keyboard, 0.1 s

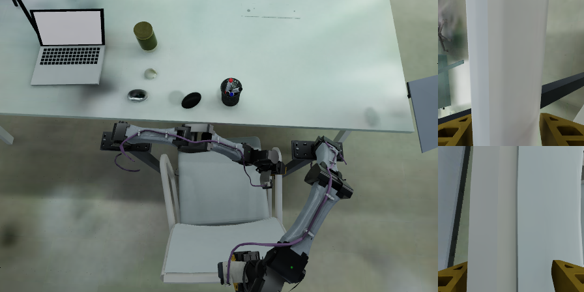R 51 855 -173, -52 83 -18, -7 17 98, 54. L 274 1152 180, 72 64 -28, -67 75 0, 43. Camera 1028, 0 97 26, 100 0 0

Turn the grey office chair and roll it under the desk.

R> a4 w9 i1 e1 x4 L> w3 e1 x4
